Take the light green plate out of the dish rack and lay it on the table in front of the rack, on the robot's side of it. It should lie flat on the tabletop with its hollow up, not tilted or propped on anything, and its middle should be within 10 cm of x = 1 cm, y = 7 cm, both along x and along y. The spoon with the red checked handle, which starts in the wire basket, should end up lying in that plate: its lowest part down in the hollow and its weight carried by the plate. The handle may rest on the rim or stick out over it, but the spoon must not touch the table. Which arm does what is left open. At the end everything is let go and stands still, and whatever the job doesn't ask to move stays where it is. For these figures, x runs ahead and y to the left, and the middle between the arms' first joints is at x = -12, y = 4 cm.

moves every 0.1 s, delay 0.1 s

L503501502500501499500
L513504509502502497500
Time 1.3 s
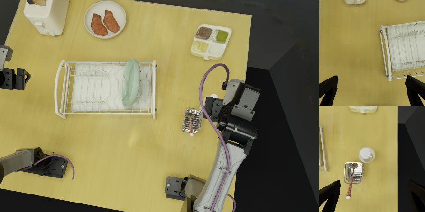C575 R549699300509587549599498484090 L372699330506588546599501485090

L528508518504505493500
L547512528506508489500
L565515534507511483500
L581516535508513479500
L594516530507515475500
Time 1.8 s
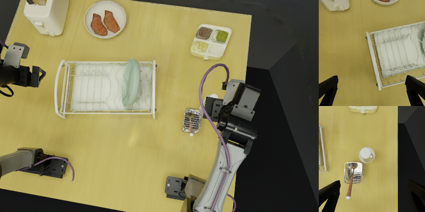C575 R549699300509587549599498484090 L386704336519586547596493475090

L605514521506517472500
L611512509505518470500
L612511495502518469500
L607509482500518470500
L599505473498518471500
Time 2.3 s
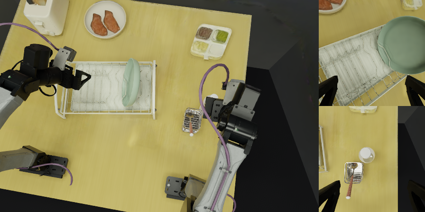C575 R549699300509587549599498484090 L427716337553576538581467452090

L587502468496517474500
L572499467495516477500
L556496471496513481500
L538494480497509485500
L522493490499505490500
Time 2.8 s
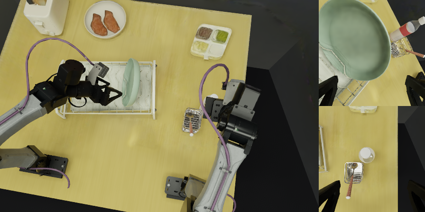C575 R549699300509587549599498484090 L455721323576562519559446440090

L512493497500502493500
L508495499500502495500
L506497497499502496500
L506498497499502497500
L505499497499502497500
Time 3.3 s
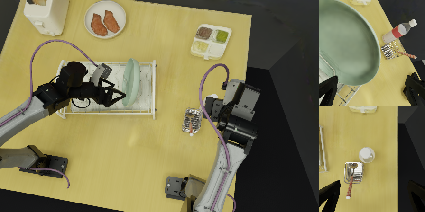C575 R549699300509587549599498484090 L458720322580558517555443439090

L504499497
L503500498
L502500499
hold
hold
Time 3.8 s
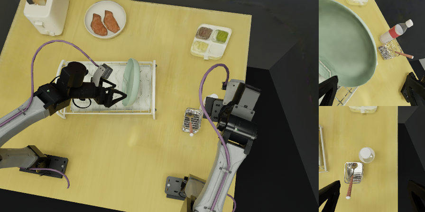C575 R549699300509587549599498484090 L460719321581556516553441439090

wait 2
L508505502
L528516505500501501500
L545526508
L546523510502500501500
L529504513505497499500
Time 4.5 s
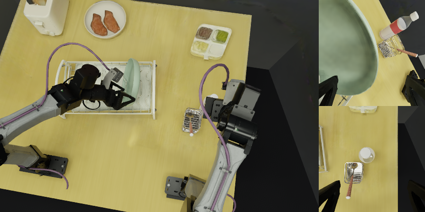C575 R549699300509587549599498484090 L468729319580560509552440439090

L513486516507496497500
L505479516507495496500
L503482514505496497500
L501486511504496498500
L501487511504497498500
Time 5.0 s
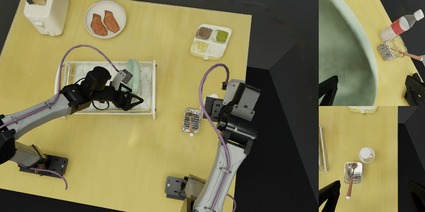C575 R549699300509587549599498484090 L474731320580559510552441438090

L501488508504498499500
L500491506503498499500
L499495504
L498498501
L498498500
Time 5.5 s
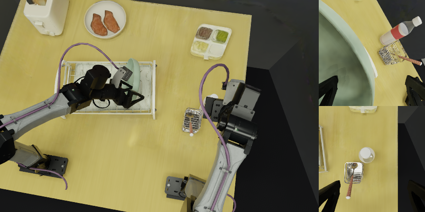C575 R549699300509587549599498484090 L474728322580558514553442438090

L498498500
L499498499
hold
hold
hold
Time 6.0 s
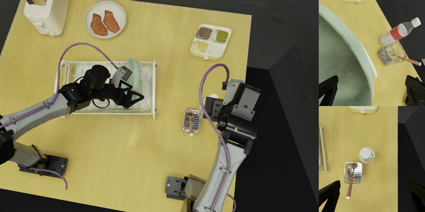C575 R549699300509587549599498484090 L474728322581557515553442438090

L499502500
L499502500
L499502500
L499502499
L500502499
L500502499
L500502499
L500502499
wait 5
L500500500499501500460
L500500500499501500460
L500500499499500500460
L500501499499501500460
